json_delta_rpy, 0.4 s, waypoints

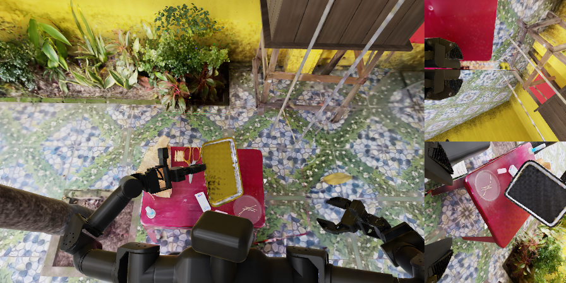R 266 -434 244, 43 61 -67, 82 -58 0, 82. L 448 84 257, 45 -78 -44, -33 -60 73, 2. Camera -11 40 1398, 46 0 -89, 2 -100 1

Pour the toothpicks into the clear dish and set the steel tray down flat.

{"right": {"position": {"x": 0.2, "y": -0.2, "z": -0.1}, "rotation": {"roll": -0.1, "pitch": 0.0, "yaw": 0.0}}, "left": {"position": {"x": 22.2, "y": 19.8, "z": -28.2}, "rotation": {"roll": -6.6, "pitch": 7.9, "yaw": 11.0}, "grip": 0.00}}
